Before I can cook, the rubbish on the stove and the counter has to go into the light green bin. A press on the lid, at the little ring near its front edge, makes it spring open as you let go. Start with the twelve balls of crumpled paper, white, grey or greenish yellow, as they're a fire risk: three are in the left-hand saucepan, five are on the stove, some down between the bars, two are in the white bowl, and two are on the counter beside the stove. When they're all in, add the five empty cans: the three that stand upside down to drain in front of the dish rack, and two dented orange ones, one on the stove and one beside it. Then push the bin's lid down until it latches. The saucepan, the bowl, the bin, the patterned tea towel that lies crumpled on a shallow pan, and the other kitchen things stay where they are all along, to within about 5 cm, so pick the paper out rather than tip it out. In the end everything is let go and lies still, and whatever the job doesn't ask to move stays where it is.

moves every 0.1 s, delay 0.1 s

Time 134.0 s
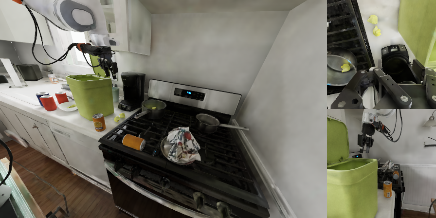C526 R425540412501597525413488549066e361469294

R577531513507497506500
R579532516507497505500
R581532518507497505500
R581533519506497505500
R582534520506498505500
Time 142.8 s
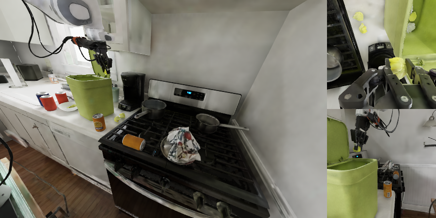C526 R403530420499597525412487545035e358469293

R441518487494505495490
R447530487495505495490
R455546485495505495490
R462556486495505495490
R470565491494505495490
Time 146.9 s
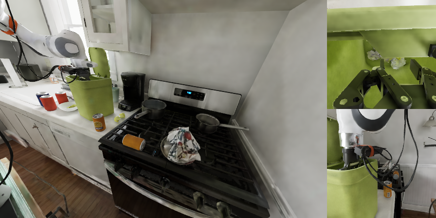C526 R373569422503600506414500550054e356470301

R506430484502507500500
R512421480501510502500
R517419479500512504500
R526432479499513506500
R532447481498513508500
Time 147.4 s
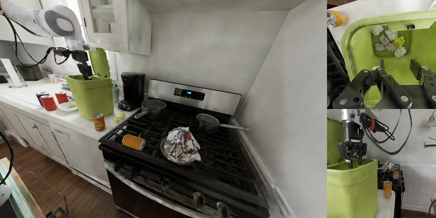C526 R380542417504600507419499558054e356469295

R545468478497514511506
R556481476496514513506
R564498475496513515513
R568510476497512515508
R563527481496511515511
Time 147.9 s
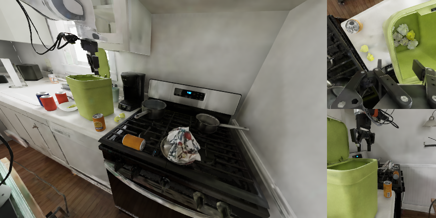C526 R403535407493600504432492573069e359469295

R557538486495510514500
R547554494494509513500
R540565500493509512500
R533575505493509511500
R531580508494510510500
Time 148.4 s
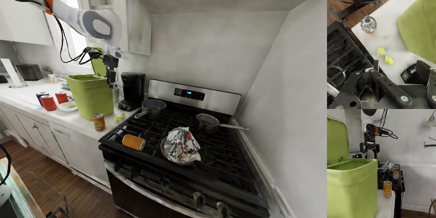C526 R423555401480598496445492583073e368472306

R528582509495509509500
R525582509495509508500
R515572508497507506500
R506562507499505505500
R500537506501503504500
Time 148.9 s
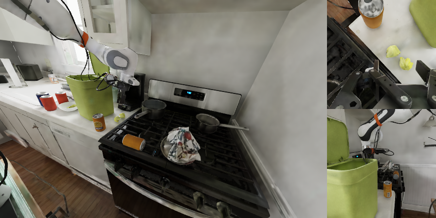C526 R431587402472596489454497589073e377479321

R498516505503502503500
R498501504504502502500
R498494504504501502500
R497494503504501502500
R497494502504501502500
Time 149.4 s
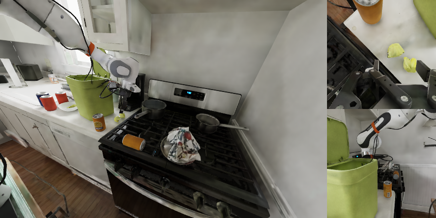C526 R432592403472595489455497589073e379482324

R497495501503501502500
R498496499
R497499499
R496500498
R496502498
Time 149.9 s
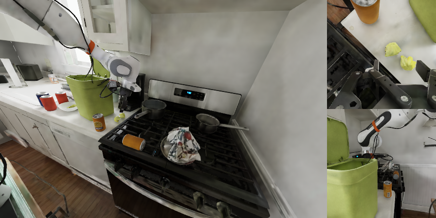C526 R432590404470595492456494590073e380482323

R497502498
R498501498
hold
hold
hold
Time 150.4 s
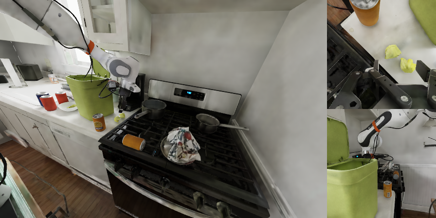C526 R431591403470595492456494590073e379481323

hold
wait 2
R497515500
R492529499499501500500
R489538498
R488542498498502501500
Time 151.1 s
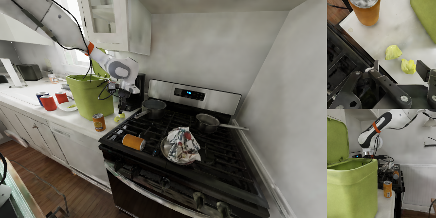C526 R429596402470595492457494590073e379482323

R489540499
R491536501
R493531502
R494526502
R495521503
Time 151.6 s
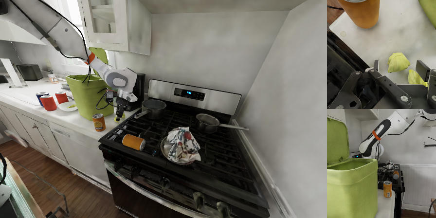C526 R425608401469595492458494590073e380483326

R496517503
R498512504
R499508504
R500506504499500500460
R500505505499500500460
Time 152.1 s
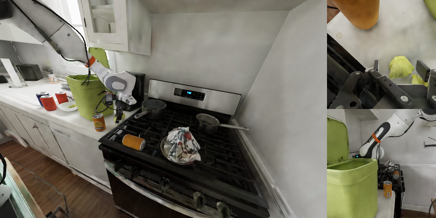C526 R424611400469595492458494591070e381484327

R500505505499500500460
R500505505499500500460
R500504505499500500460
R502503504499501500460
R503501503500501500464
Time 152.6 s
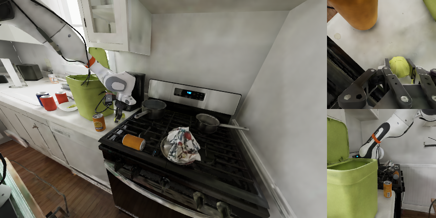C526 R423612401469595491458494590037e381484327

R503502502499501500464
R503502501499501500464
R502501500
hold
hold
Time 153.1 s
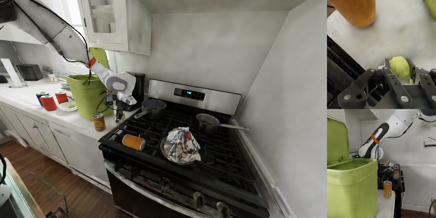C526 R424612402469595492458494591037e381485328

hold
R499501498
R499501498
R499501498
R499501498
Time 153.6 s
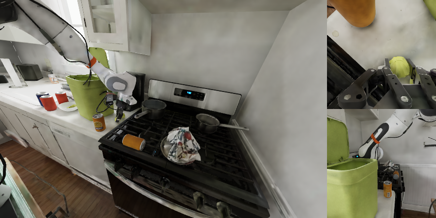C526 R424612402469595491459495591037e381485328

R499501498
R499501498
R499501498
R499501498
R502487499500499500490
R505472500
R503449501501496498490
R500428501503494496490
R493412499504492494490
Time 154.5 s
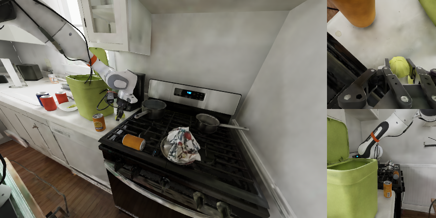C526 R426605403469595491458494590037e379483326

R488404495504490492490
R484402493504490491490
R483404491504490491490
R481408491505489491490
R480411491505489491490
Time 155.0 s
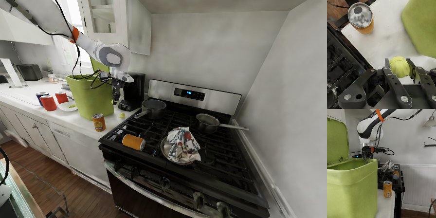C526 R421572405476597494447492585037e371475313

R478414492504489490490
R477416493504489490490
R472423497504489490490
R469429499504489489490
R461443504504489489490
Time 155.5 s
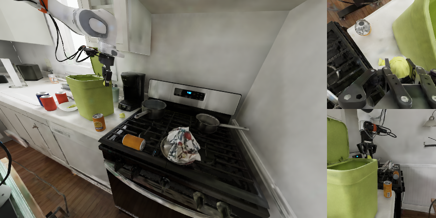C526 R411543405485599498436492576037e364470302

R455454508503489488490
R450472511503489488490
R448485513503489488490
R448504514503489488490
R449519515504489488490
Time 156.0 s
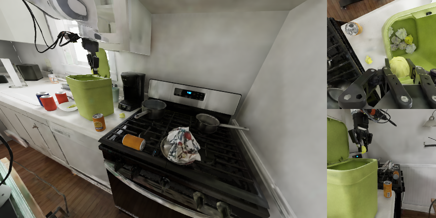C526 R390533413495600500425496566037e359469298

R454537513505489488490
R458548510506490488490
R471557506506490491490
R482562504505490494490
R496561502504491496490
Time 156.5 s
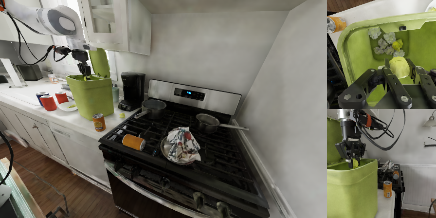C526 R373553420502600503418500557037e356469300

R505559502503491498490
R508546501502491498490
R508533500502493498490
R507515500503494497519
R505503499503495497519
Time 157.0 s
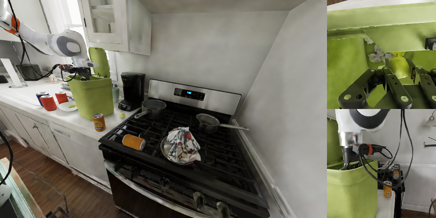C526 R374572421501600503416499554037e357470304

R505495498503495497519
R505493498503495497512
R505493498503495497500
R505493498503495497500
R505493496503496497500
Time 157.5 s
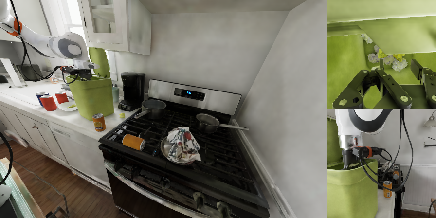C526 R374573421502600504415499552056e357470304

R503495495502497498500
R501497495
R499499496
hold
hold
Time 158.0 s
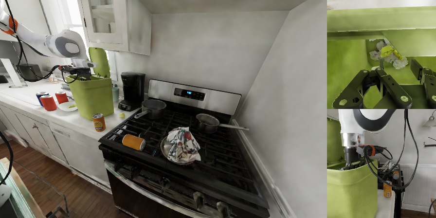C526 R375571420503600506413500550056e357470302

hold
R501501502
R500500502
R500500502
R500500502
R500500502
R500500502
R500500502
R500500502
R500500502
R500500502
R500500502
R500500502
R500500502
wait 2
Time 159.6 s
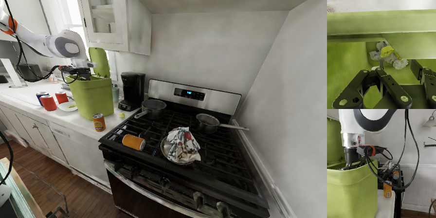C526 R375571420503600506413500550056e357470302

hold
hold
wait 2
R499485498
R498471498500501499500
R498450494501504498500
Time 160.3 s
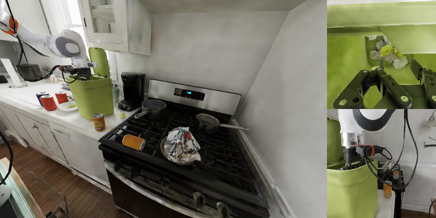C526 R375569421503600506413500550056e357470301

R497434490502506498500
R504424486501508499500
R512421483501509501500
R524433482500509504500
R533445482499509506500
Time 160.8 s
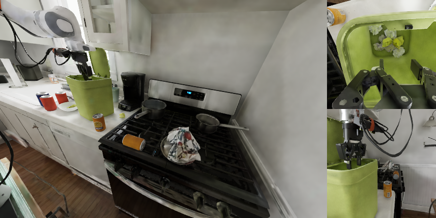C526 R378543418505600508417500556056e356469295

R545464481499509510500
R552477480499508513500
R560493478499508515510
R565504478499507516510
R563519485498507515514
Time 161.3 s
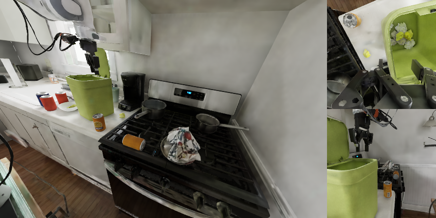C526 R401534409495600507426491566066e359469295

R560529492498507515507
R553542503496507514506
R547551511494507514500
R542561518493507513500
R538567523492507512500
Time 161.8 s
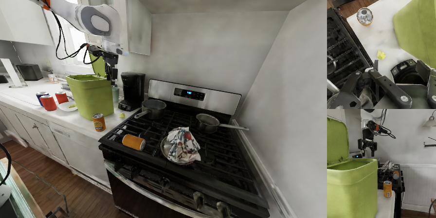C526 R424550407480598503436485575074e368473307

R535572526491507511500
R532573527491507511500
R527570528492507510500
R523566528493507509500
R512556522495505507500
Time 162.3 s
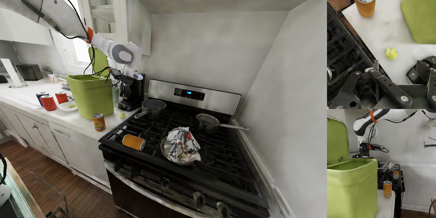C526 R436579414470595493444488582074e381484326

R503546517496504505500
R498526512498503503500
R497508510500503502500
R497497509502503501500
R496492508502503501500
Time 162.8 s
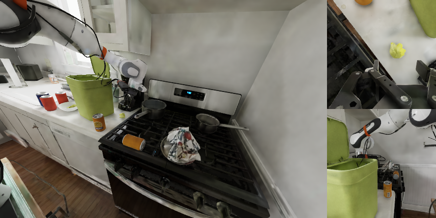C526 R437593416467594489445490583074e386493335

R495493506502503501500
R495494505501503501500
R495496503501503501500
R496497501
R497497500
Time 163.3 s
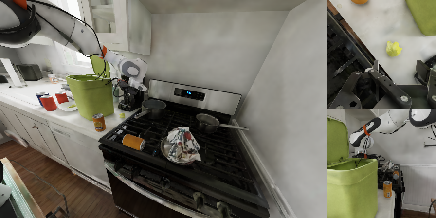C526 R437591418466594492447488584074e386493335

R498498499
R498499498
R498500498
R499501497
R499501497
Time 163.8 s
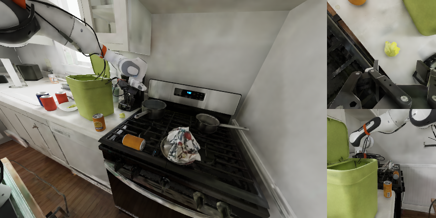C526 R436591419466594492448488584074e386493335

R499501497
R499501497
R500500498
hold
hold
hold
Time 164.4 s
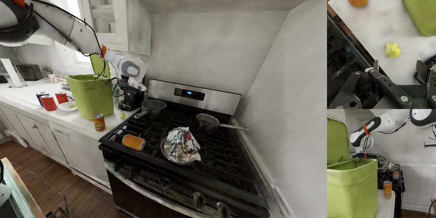C526 R436591418465593492448488585074e386492335

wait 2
R495515500
R490528499
R487538499500499500500
R486541499
R488538500
R490535501500499501500
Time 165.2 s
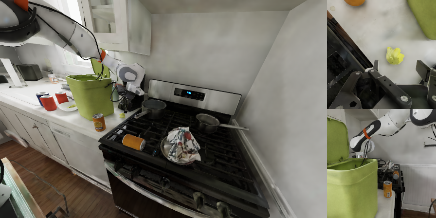C526 R431601416465593491448489585074e385492336

R492530501
R494526503
R496521504
R497518505
R498513506502498500500
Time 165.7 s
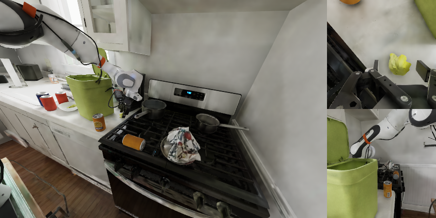C526 R429609415465593490449490585074e385493337

R500509506502498500500
R500507506502498500460
R501505506502498500460
R501505506502498501460
R501505506502498501460
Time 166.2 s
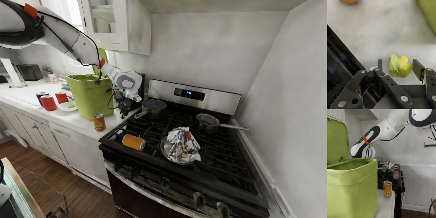C526 R428611415465593490449490585052e385494337

R501505506502498501460
R502504504501498500460
R502503503501499500465
R503501502500499500465
R503501502500500500465
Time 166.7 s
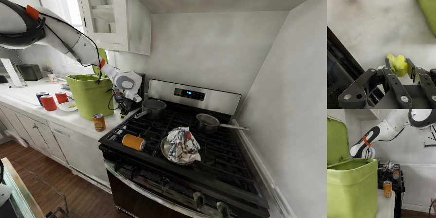C526 R428611416465593491447489584036e385494338

R503501502
R502501501
R501501501
hold
hold
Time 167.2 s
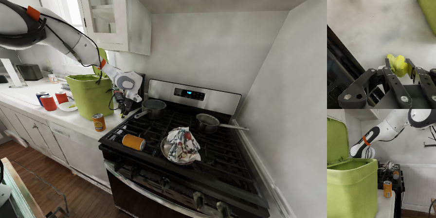C526 R428611416465593491447488584036e385494338

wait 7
R503486499
R506472499500499500490
R504449495502497499490
R501430490504495498490
R494415483506493496490
